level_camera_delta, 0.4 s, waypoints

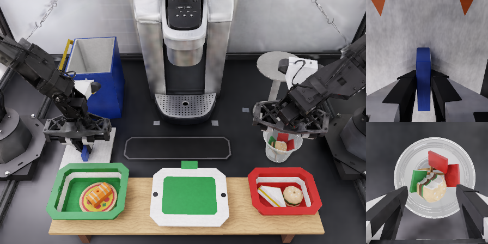R 235 552 481, 13 88 46, 97 -1 -25, 48. L -253 631 484, 0 100 1, 100 0 0, 12. Camera 668, -1 74 68, 100 1 0

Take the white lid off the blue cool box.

R500500500500500500498 L498504500500500500488
